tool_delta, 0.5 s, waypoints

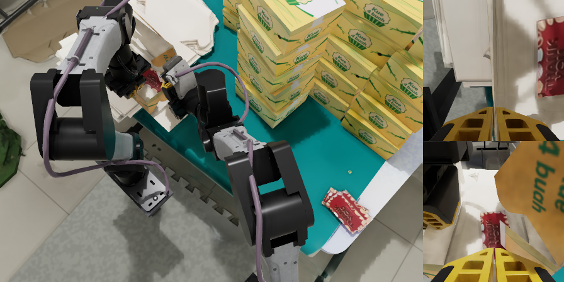R -102 767 475, -66 33 67, 70 -4 71, 0. L -189 783 466, 1 100 1, 70 -2 71, 1. Camera 879, 0 92 39, 100 0 0

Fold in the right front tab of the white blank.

R494494456502493502500 L499499499499499500499
